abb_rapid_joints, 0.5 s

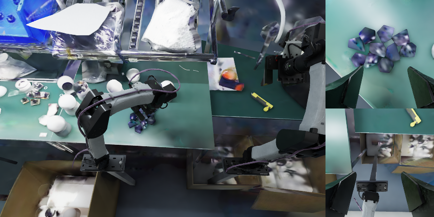R joints -12 84 110 -88 -6 -11, 265 -391 325, 47 0 -88, 0 -100 0, 87. L joints -51 104 79 -72 -36 -102, 251 144 109, 40 45 -80, 74 -67 0, 86. Camera -172 37 886, 48 2 -87, 3 -100 -1
T_ROB_R: MoveAbsJ [-12.3,84.2,110.0,-88.3,-5.7,-10.9], vmax, fine, tool0;
T_ROB_R: g_MoveTo 87.0;
T_ROB_L: MoveAbsJ [-51.5,104.5,79.4,-72.0,-36.1,-101.9], vmax, fine, tool0;
T_ROB_L: g_MoveTo 86.0;

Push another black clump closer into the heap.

T_ROB_L: MoveAbsJ [-57.0,102.0,85.4,-82.7,-33.7,-104.6], vmax, fine, tool0;
T_ROB_L: g_MoveTo 86.6;
